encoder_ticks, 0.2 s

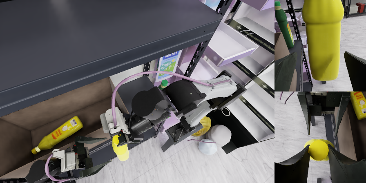R joints 86 82 100 -48 1 0, 32 -11 358, 9 87 -49, 100 -9 1, 32. L joints -66 65 20 59 33 -4, 51 50 239, -17 -96 20, -98 17 -6, 86. Camera -86 -22 800, 48 -26 -84, -47 -88 0
3023,2981,3187,1503,2063,2046,32,1297,2789,2276,2720,2427,1998,86

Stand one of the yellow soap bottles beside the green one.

3037,2907,3165,1496,2126,2091,0,1327,2763,2215,2676,2463,1990,87
